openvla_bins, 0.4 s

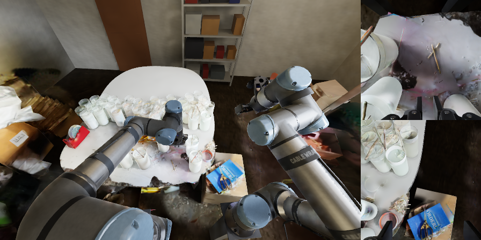R 325 -36 712, -2 28 96, 100 -9 4, 88. L -21 149 857, 3 67 74, -100 7 -2, 18. Camera 925, -2 -68 -73

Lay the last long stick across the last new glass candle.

128 128 128 128 128 128 255 112 181 182 126 105 102 52
